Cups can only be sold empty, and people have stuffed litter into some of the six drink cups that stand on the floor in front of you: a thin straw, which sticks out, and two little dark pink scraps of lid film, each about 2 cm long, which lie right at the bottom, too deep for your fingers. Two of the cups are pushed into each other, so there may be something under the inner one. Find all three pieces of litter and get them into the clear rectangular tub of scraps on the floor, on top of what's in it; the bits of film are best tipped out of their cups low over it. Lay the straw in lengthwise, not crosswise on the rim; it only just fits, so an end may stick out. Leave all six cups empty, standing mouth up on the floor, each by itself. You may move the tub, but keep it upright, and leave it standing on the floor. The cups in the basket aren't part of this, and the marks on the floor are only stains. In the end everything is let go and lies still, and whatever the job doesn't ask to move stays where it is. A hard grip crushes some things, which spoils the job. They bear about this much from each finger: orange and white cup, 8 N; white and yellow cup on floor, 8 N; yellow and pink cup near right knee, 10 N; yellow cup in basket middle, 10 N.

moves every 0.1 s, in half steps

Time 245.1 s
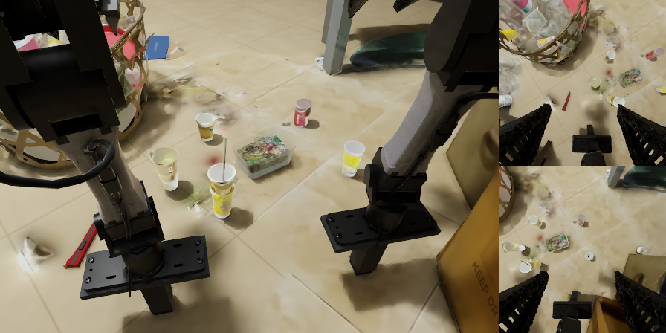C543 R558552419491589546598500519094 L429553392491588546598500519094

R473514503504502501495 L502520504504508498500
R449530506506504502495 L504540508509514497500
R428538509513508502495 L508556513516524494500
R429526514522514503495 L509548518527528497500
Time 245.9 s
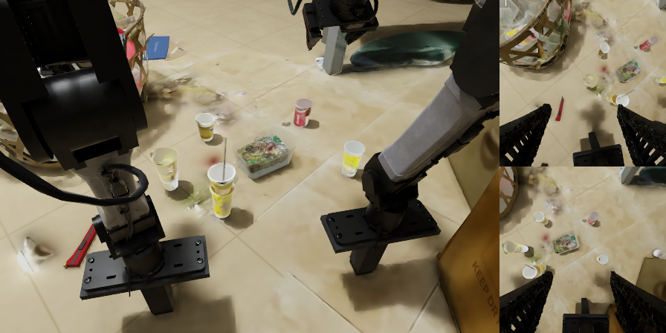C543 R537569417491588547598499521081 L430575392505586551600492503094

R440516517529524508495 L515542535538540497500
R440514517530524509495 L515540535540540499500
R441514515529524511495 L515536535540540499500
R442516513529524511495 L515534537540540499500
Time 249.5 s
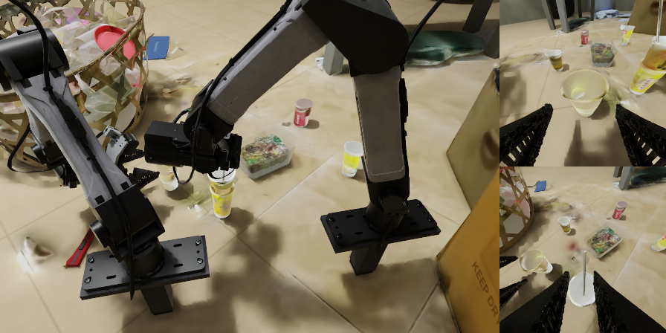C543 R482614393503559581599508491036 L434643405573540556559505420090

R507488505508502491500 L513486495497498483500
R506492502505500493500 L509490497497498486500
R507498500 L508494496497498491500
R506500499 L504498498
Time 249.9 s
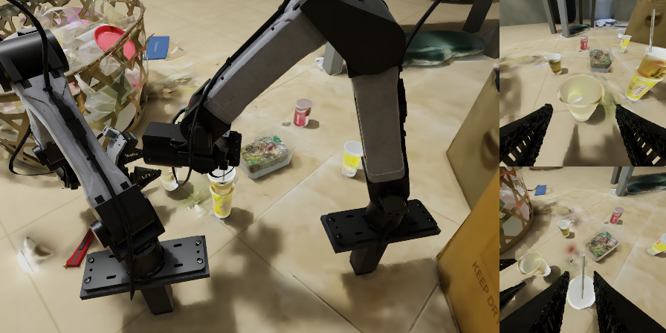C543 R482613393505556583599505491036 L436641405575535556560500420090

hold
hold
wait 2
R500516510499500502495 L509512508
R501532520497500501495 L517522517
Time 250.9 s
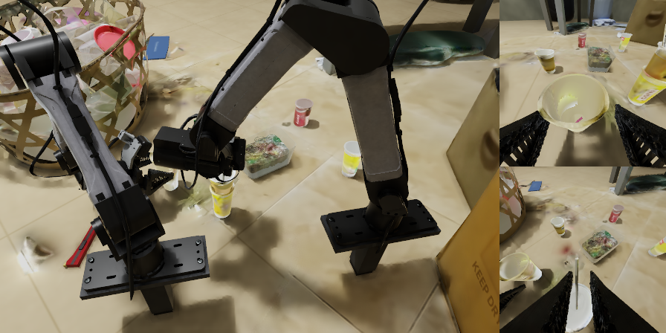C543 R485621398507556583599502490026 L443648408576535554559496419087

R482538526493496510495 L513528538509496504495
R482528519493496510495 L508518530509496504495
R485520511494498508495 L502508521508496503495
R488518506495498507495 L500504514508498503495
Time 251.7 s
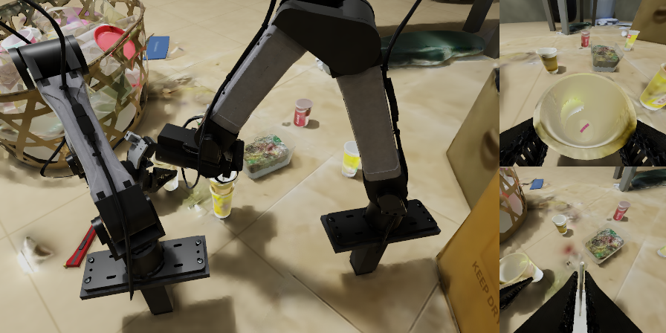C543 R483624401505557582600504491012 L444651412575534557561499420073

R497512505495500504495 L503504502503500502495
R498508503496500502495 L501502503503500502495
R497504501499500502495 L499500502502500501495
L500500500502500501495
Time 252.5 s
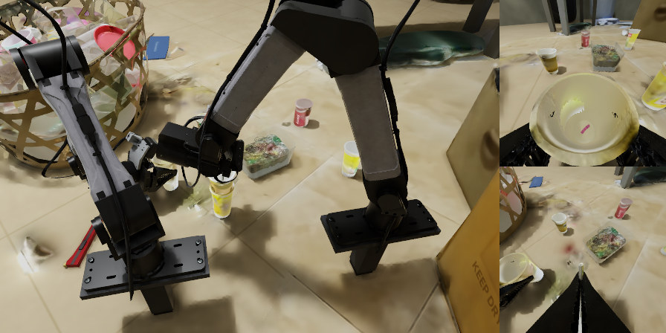C543 R483625401504558581599505491003 L444651413575534557561501420063

hold
R501476498 L500484500
R501448498 L500470500
R500420500 L500458500
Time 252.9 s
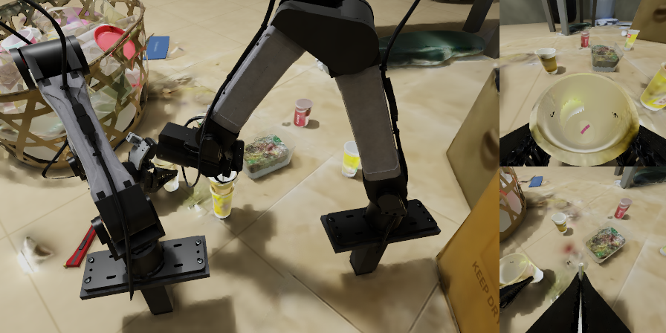C543 R483625401504558581599505491003 L445651412575534557561500420063

R498390499 L498448503
R494384501 L494446508
R500386500 L494458508
R508400498 L497470505
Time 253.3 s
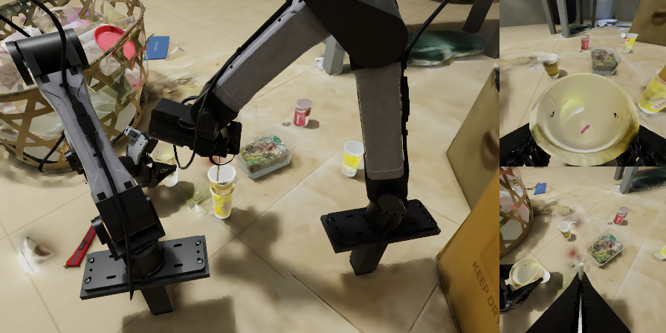C543 R482612401503559581599507491003 L445647412575534557561500420063

R511408498 L498478503
R508414498 L498478503
R508420498 L497478505
R510428500 L495478507
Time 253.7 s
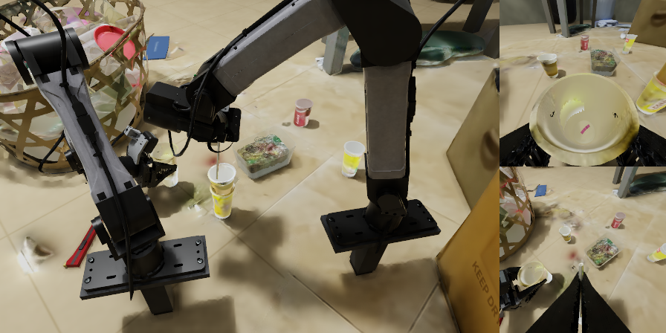C543 R482605401504559581599505491003 L445646412575534557561499420063

R510432500 L495480507
R507436500 L497488505
R506436502 L499496502
R506438502
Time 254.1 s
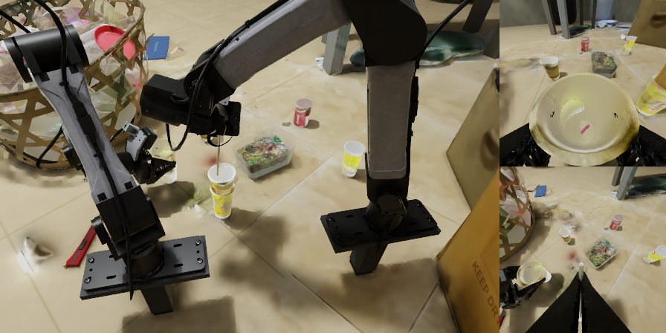C543 R482601401505559580600504491003 L445644413575534557561500420063

R506436502
R506440502
R506444502
R507450500
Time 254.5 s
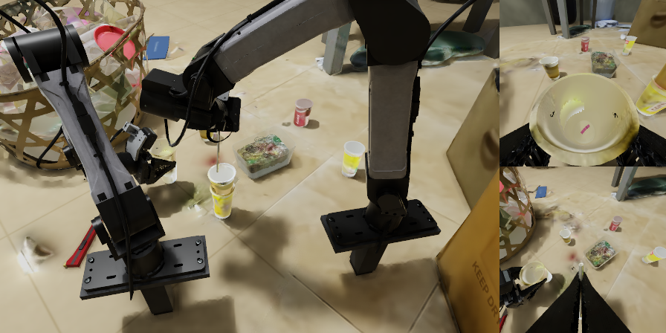C543 R482599401505559580600504491003 L445644413575534557561500420063

R506454502
R504454501503500507500
R503454502503500507500
R503454502503500507500
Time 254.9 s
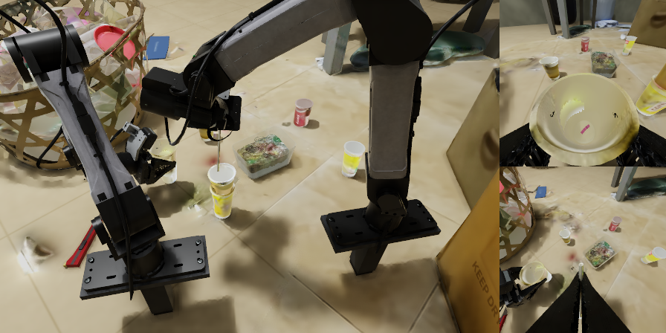C543 R482597401505559580600504491003 L445644413575534557561500420063

R503460502504500505500
R503476502
R506494502
R503500502
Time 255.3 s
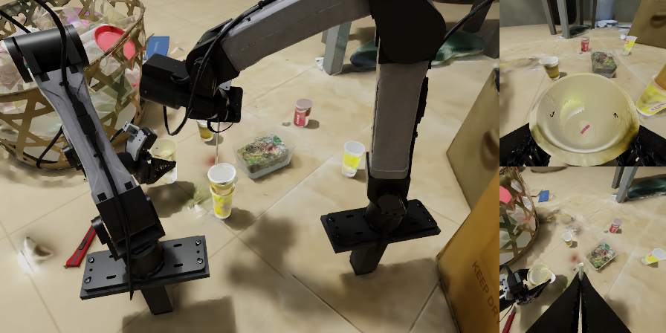C543 R483593401503559581599507491003 L445644413575534557561500420063

hold
hold
hold
hold
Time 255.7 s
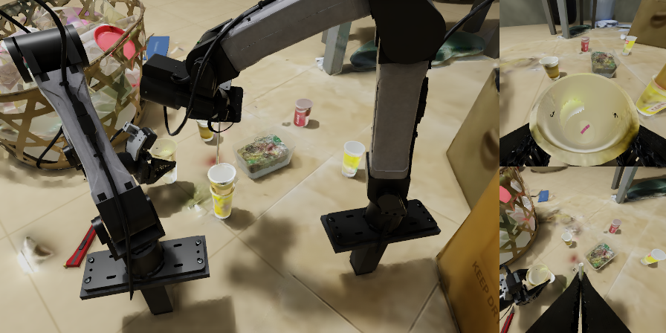C543 R483593401503559581599506491003 L445644413575534557561500420063

hold
hold
hold
hold
R510504514489504505500
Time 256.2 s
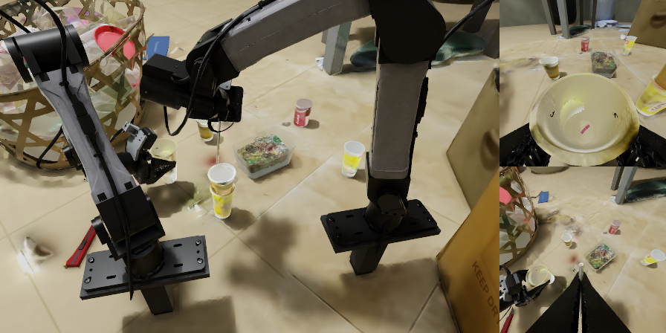C543 R483593402504558581599506491003 L445644413575534557561500420063

R519506528480510508500
R532512544466516513500
R536514547459516518500
R538520543452516520500
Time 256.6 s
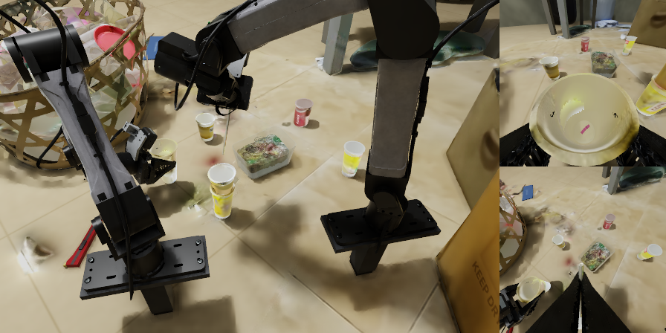C543 R490595412511567573597508478003 L445644413575534557561500420063

R536526539448514522500
R532536534447512524500
R529546532447512524500
R526556530445510523500
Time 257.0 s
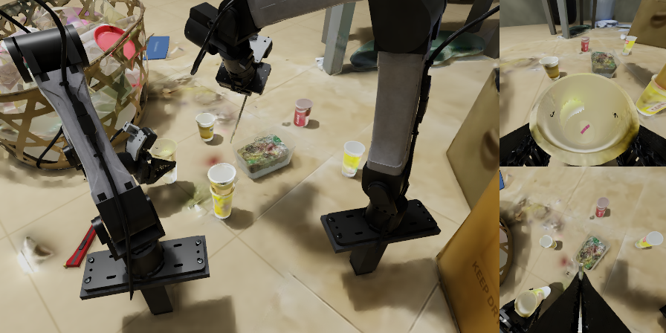C543 R499598422512582556592512463003 L445644413575534557561500420063

R521566529446510521500
R506564512455504515500
R504572508455504515500
R505574511456504518500
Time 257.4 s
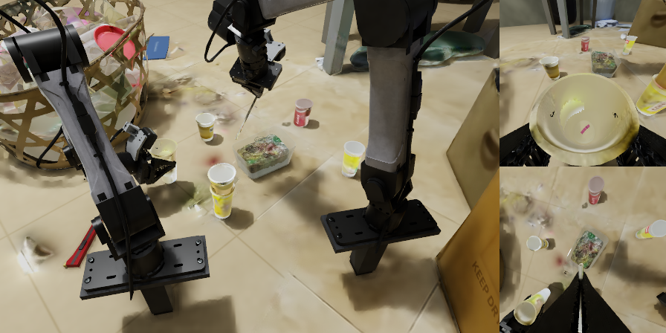C543 R504605429510592539588510453003 L445644413575534557561500420063

R503566514460506519500
R512572518461508517500
R509576516460508519500
R504576515462506520500
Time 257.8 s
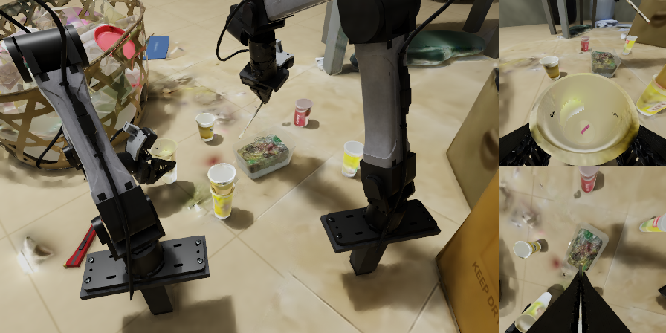C543 R510614436507597524583508445003 L445644413575534557561500420063

R507582515460508519500
R506584512460508519500
R505586513462508520500
R508590510465506519500 L503496502500502507500
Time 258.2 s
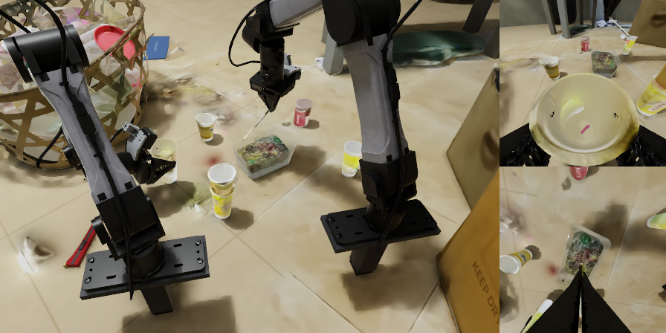C543 R514626442503599510579504438003 L445644413575534557561500420063

R507592507469506517500 L505494503498502513500
R503592507471504517500 L508490506499502519500
R495596504480500515500 L514486507496500527500
R491598503485498514500 L521490505494498533500
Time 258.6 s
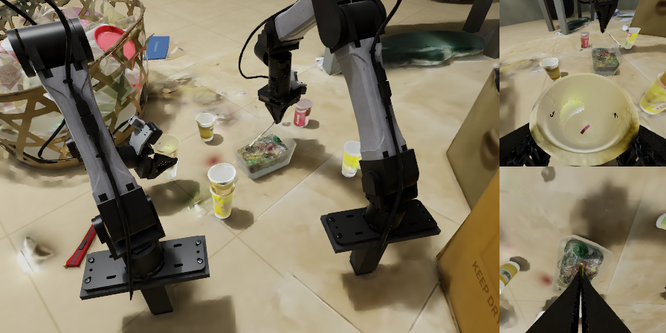C543 R519637445501600499576499435003 L445642414572540556559506419063

R484574499491498513500 L516496501493498524500
R480562498494498513500 L514500507494496530500
R478554497496498512500 L516502509493496534500
R479552492496500512500 L528500509491496540500
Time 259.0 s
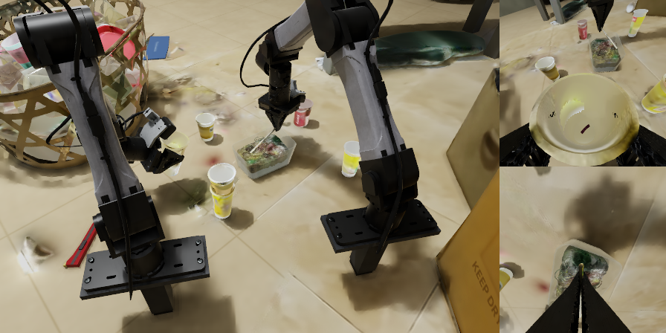C543 R519645447500600499577499436003 L451640416565554553556514418063

R481550489495500511500 L529498518494496544500
R483542483493500510527 L525502520492494546500
R486536478490500510527 L524506519491492548500
R487534476489500509516 L522508518490490546500
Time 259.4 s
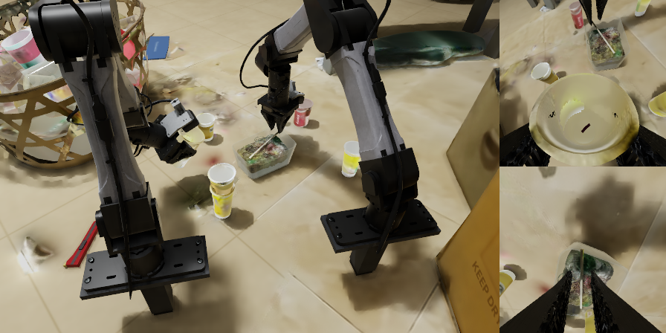C543 R518646448499600501577501436029 L458638420553568551549525416063

R487532474489500509500 L522508518490490546500
R489508473489500509500 L517510517490488546500
R493480475491498506500 L517506521491488548500
R500442483497496505500 L511500527494488544500
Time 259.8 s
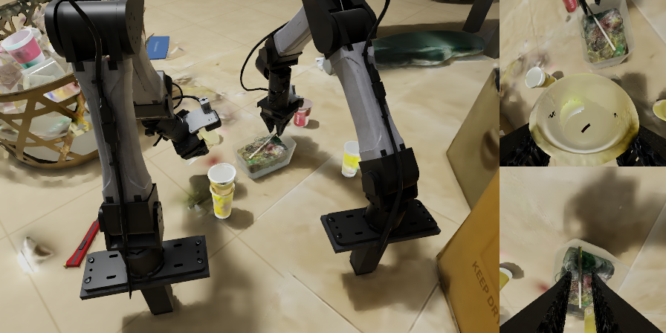C543 R517648446497600498577501436030 L466639422538579548542531415063

R506414485502492504500 L505496528496488541500
R507398486507492505500 L497496522497488537500
R515382486513488506506 L497498518496488534500
R524384483515484503506 L499496516496490534500
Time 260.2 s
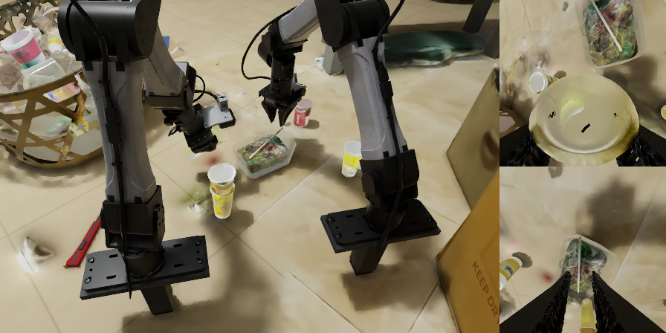C543 R518636446495600502580505440034 L470638425524585547537537415063

R530390477516482501500 L502496518496490534500
R536392476519478501505 L502498518496492534500
R540394477523476499505 L501504516495490535500
R543400481526476498500 L498510510493490534500
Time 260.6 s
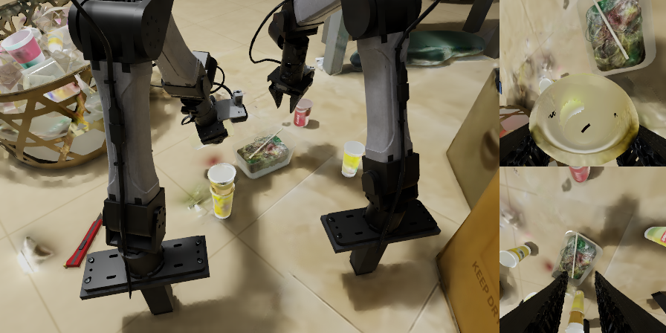C543 R522624443493599509584511447040 L474635429514587548532542415063

R544402482530472499506 L497518508489490536500
R546404483533470498506 L497526505488490538500
R538418490532472500500 L492526502489492536500
R539416496538470502505 L493526500490492539500
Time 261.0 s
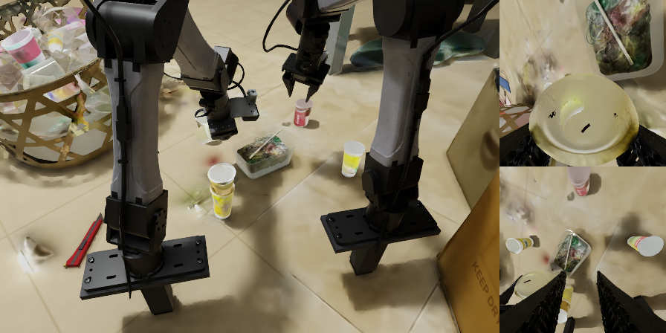C543 R531611438491598520590516461046 L479634431501588547525545414063

R542418495542466502505 L492524504489492544500
R530434499535472502500 L489522505490492535500
R526432501538470505506 L487522501491492538500
R526436501543464505506 L482522497490490542500
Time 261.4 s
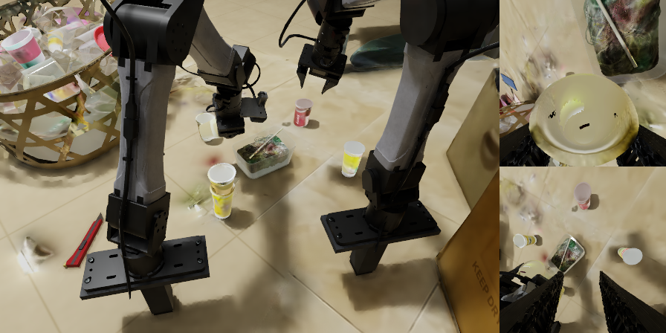C543 R538604435489594531595519474053 L482633433489589545519547414063

R537444492547460506508 L487522501490492546500
R539440493551456506505 L490520498490492549500
R534448500556454507508 L482520495490492549500
R529460501556450507505 L476520493491492552500
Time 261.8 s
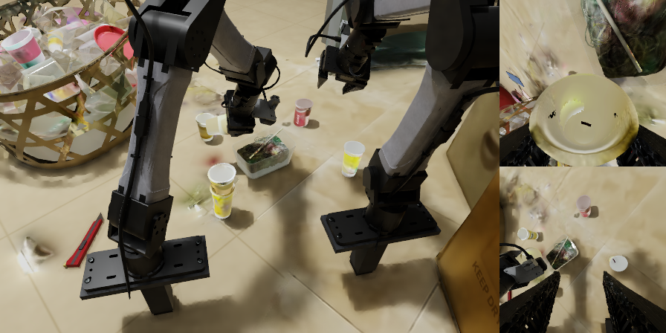C543 R549601429482588544597524492063 L486633435474586544511548413063

R529474501557448505508 L472518491490492554500
R527480504560446505505 L472516488490494554500
R525490505563446504507 L470514487491494552500
R524496504565444504500 L468514483489494551500
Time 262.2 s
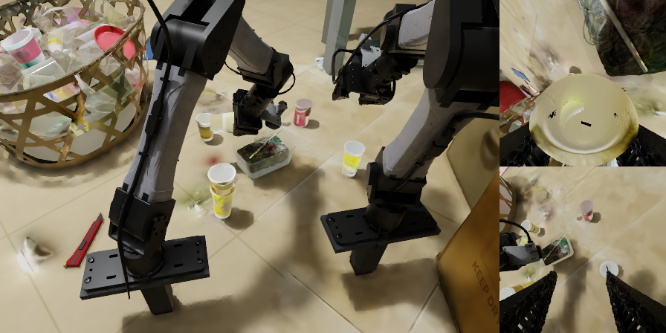C543 R558607425471579553596527512072 L488633436459581542503547412063

R523502506567444502500 L467514484490494549500
R521506508568444501500 L469512486491496548500
R506494516557452498500 L469512486491496540500
R505504513554454499500 L469512486493496539500
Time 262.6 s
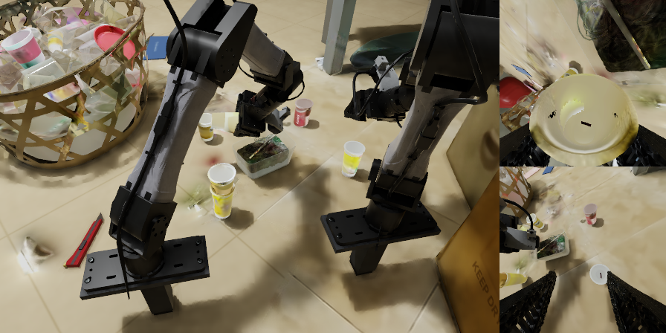C543 R564614422459568561591525533073 L488633436449576540498545411063

R511510512556456497500 L470510487493498539500
R512510508547466499500 L472512488493498534500
R512518504547466499500 L473512486492498536500
R513518506550462498500 L475510487493498539500
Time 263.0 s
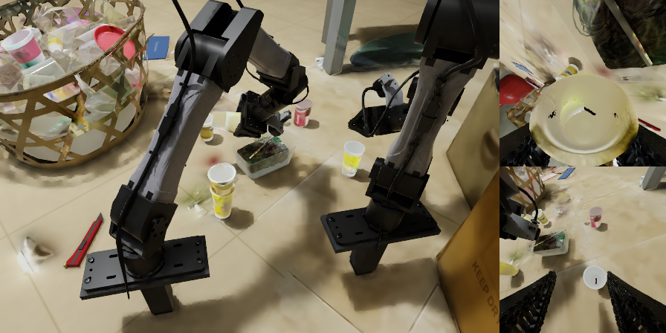C543 R567621421451561563586522546073 L488633436443572539495544410063

R511512505543470498500 L475510487493498534500
R511516505543470498500 L474510485492500536500
R516512511549470495500 L474508485491500538500
R524534507546472500500 L475508490491500540500
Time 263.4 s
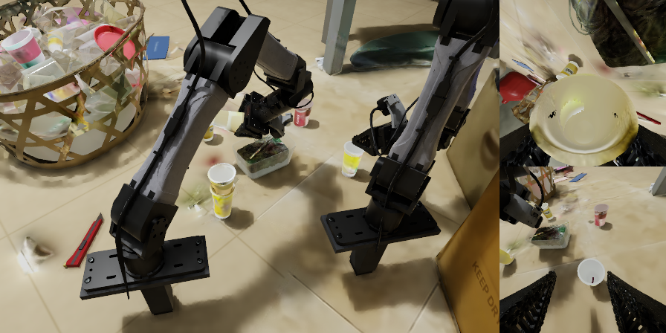C543 R571632418442553562579518558073 L489633436437568538491543410063

R523536506544474499500 L476508488490500542500
R513512509540478499500 L473508486491500538500
R507506507534480500500 L471506485492502536500
R501506503529484503500 L471504485492502533500
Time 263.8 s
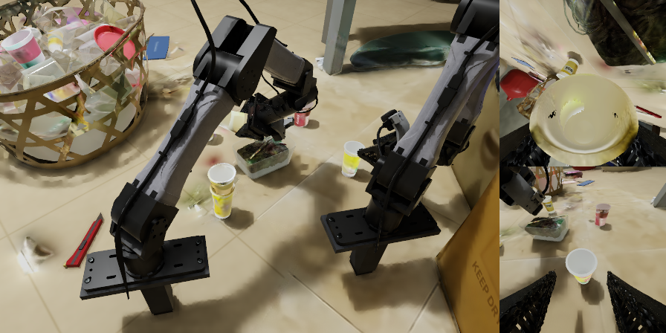C543 R575640418438547563574506567073 L490633436432563537488541409063

R498512499523486509500 L474506489493502531500
R496508495519490511500 L475508490494502530500
R497500498516492511500 L474508489494502530500
R496494499515494510500 L474508489492502529500
